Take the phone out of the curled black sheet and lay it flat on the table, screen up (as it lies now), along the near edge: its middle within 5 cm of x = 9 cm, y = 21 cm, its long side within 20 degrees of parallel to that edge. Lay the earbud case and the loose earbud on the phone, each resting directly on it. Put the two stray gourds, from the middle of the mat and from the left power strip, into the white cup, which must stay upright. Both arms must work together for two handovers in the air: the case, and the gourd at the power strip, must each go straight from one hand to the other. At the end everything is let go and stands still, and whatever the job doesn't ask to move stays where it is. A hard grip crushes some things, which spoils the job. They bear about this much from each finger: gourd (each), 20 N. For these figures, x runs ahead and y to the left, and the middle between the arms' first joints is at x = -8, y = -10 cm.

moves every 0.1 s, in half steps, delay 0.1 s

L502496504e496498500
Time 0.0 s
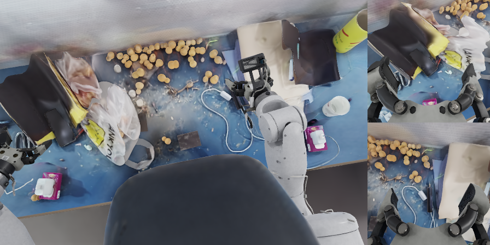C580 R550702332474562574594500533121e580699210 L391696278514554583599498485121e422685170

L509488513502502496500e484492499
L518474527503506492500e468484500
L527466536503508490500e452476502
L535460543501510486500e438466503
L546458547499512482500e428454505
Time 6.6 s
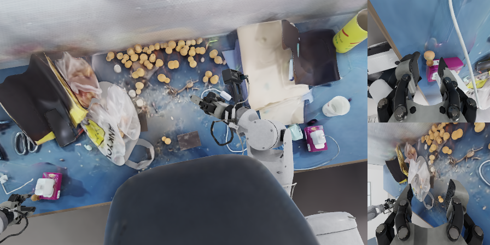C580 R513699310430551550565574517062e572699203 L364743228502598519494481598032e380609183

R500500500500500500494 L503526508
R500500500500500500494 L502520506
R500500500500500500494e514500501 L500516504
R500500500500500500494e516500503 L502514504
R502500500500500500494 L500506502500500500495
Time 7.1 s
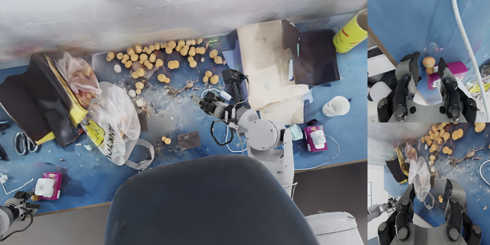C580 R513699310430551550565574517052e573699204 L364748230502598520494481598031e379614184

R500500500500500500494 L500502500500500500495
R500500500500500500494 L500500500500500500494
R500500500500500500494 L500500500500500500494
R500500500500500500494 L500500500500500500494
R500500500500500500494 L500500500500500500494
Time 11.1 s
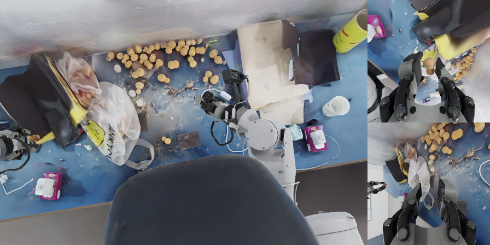C580 R513700310430551550565574517030e575699204 L384701279502598520494480598022e382600190

L505498508
L502500504
Le505486510
Le505486510
hold
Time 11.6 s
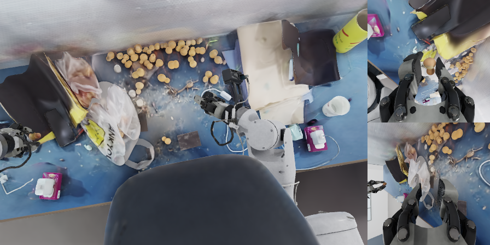C580 R513700310430551550565574517030e575699204 L384701280502598520494480598022e382598192

hold
hold
L496494506e502492506
L486480523505502508500e509478517
L478460550509508517500e519458535
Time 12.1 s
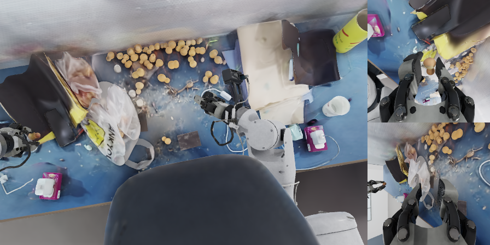C580 R513700310430551550565574517030e575699204 L383699282501598522495479598022e384595196

L484446575514514525500e528442556
L508438604516520527500e540436579
L552446626516530525500e552440604
L607462646518540521500e566452625
L674492647517548513500e577474641
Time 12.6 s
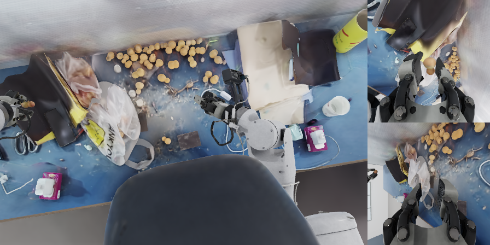C580 R513700310430551550565574517030e575699204 L391684310487591539520464591022e395585215

L737526630514556501500e587498648
L790558594509560489500e593524645
L823578548502558480500e599546635
L701556511499534486500e560534580
L697554485497530482500e557542566
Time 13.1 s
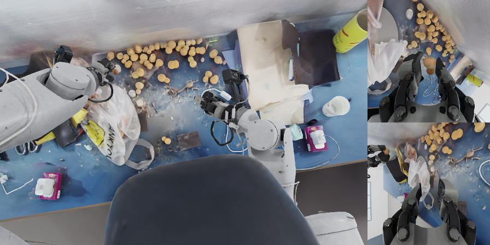C580 R513700310430551550565574517030e575699204 L456693331514587548553453570022e415587246

L742556467498532472500e572556573
L776556437493538466500e580564572
L704542436492526475500e560554550
L623524457495514482500e536536529
L552510478497506492500e515516511
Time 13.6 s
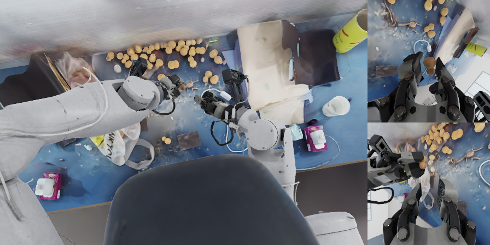C580 R513700310430551550565574517030e575699204 L506702320543582539556442559022e428597258

L512504493
L504502498
L504504496
L504504496
L504502498
L504500498
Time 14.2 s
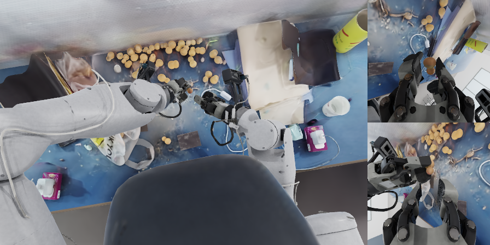C580 R513700310430551550565574517030e575699206 L506703320543582539556442559022e429599259

hold
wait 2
R495504510494490500500
R488508521488478499500
R490508533488478497500
R490506531492482497500e532494580
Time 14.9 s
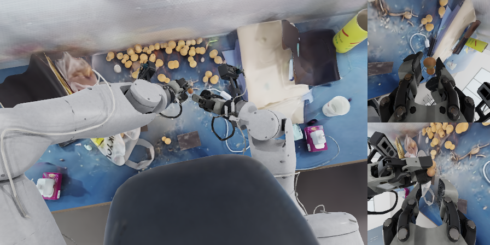C580 R510701313424554535563575519030e577699214 L507703320543581539556442559022e429599259

R494504521496488498500e538492555
R495508514498496498500
R491510509
R488510505
R490508505500498500500e519494515
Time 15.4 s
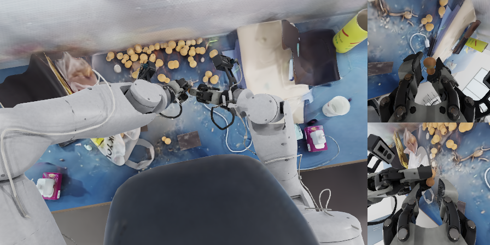C580 R508703316423555532563575520030e581698223 L507703320543581539556442559022e429599259

R488508505e523494518
R492510507
R494508506
R496504504500500498495
R500500504500500500495
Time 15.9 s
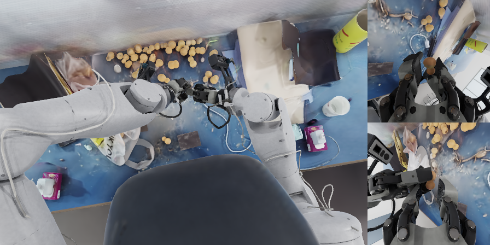C580 R506705316423556531563575521028e583697225 L506702320543581539556442559022e429599259

R500498504500502500494
R502500504500502500494
R502500504502502500494
R502500504502502500494
R502500504500502500495
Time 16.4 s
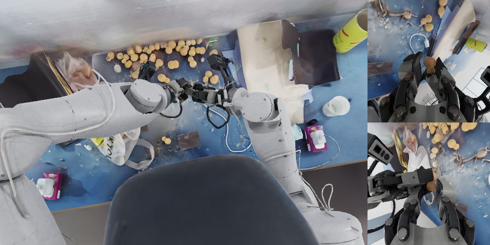C580 R505704316423556531562575521021e583697225 L507702320543581539556442559022e429599259

R502500504500500500494
R502500504500500500495
R502500502500502500494
R502498502500502500494
R502498502500500500495
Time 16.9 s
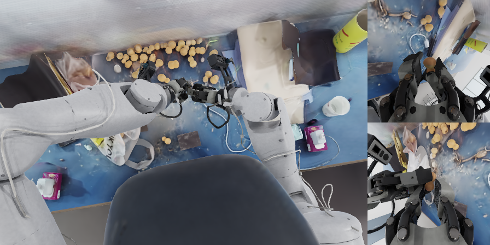C580 R506705316423556531563575520016e583697225 L507702320543581539556442559022e429599259

R500498502500500500495
R500498502500500500495
R500498502500500500495
R500498502500500500507
hold
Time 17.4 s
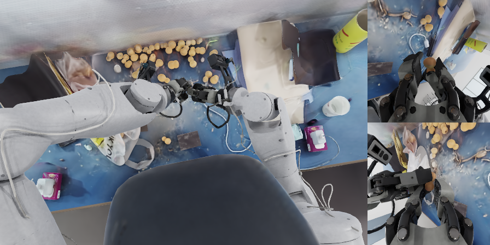C580 R506705316423556531563575520016e583697225 L507702320543581539556442559022e429599259

hold
hold
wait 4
L500502498498500500540
L500502498498500500540
R521492492500496496500 L487486493500500500540
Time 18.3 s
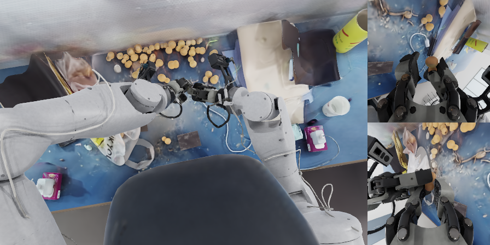C580 R507704317423556531563575521016e586696227 L507702319543582538557443559059e428597258

R543486485497494492500 L473470486500500502526
R560490493494486480500e574470547 L453470484500500506515
R562502501492478471500e588452574 L440478482499502510505
R569510511491476465500 L434492481497504512500
R567512511491476467500 L435498485497504512500
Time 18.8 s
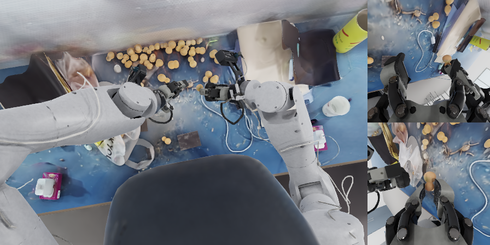C580 R519704316431571517572564525016e597689237 L497699313540585535561447559079e424592254

R565510511492476469500e557436570 L433504483495502514500
R565510511490476469500e565420569 L433504485495502514500
R571512513489478465500 L433504485495504514500
R571512513491478465500 L433506485495504514500
R571510511491476467500 L433506485497504514500
